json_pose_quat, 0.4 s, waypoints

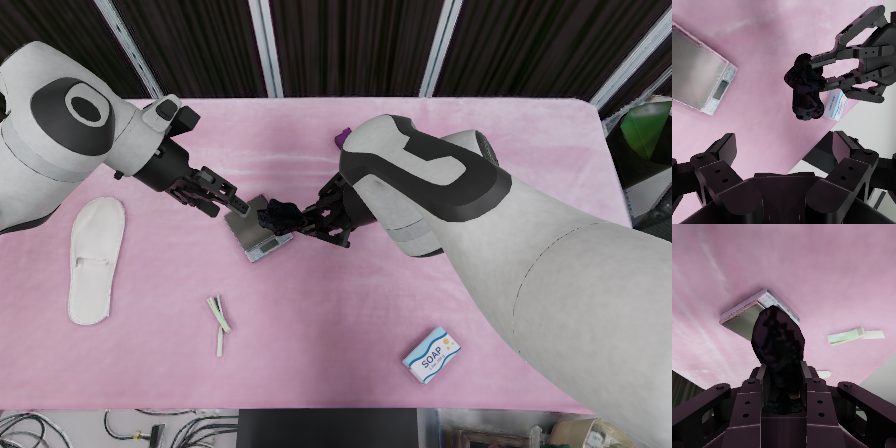R 504 44 170, -3 71 -70, -100 -5 -1, 25. L 489 178 225, -20 -62 -76, -22 -73 65, 85. Camera 220 -14 861, 38 2 -93, 7 -100 0
{"right": {"position": [0.504, 0.044, 0.170], "rotation": [0.268, -0.669, 0.637, 0.276], "gripper": 0.025}, "left": {"position": [0.489, 0.178, 0.225], "rotation": [0.342, 0.927, -0.141, -0.058], "gripper": 0.085}}

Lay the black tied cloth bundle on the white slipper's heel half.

{"right": {"position": [0.484, 0.039, 0.179], "rotation": [0.262, -0.673, 0.634, 0.277], "gripper": 0.000}, "left": {"position": [0.487, 0.128, 0.260], "rotation": [0.384, 0.923, 0.024, 0.007]}}
